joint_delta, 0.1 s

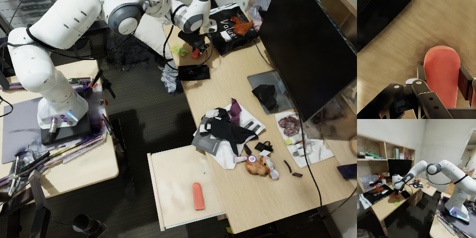R joints 12 62 8 -75 -11 137 -7, 694 223 21, 0 0 -100, -52 86 0, 39. Camera 308 -645 1024, 14 43 -89, 95 -30 0

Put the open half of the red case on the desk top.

R500500500500500500500524
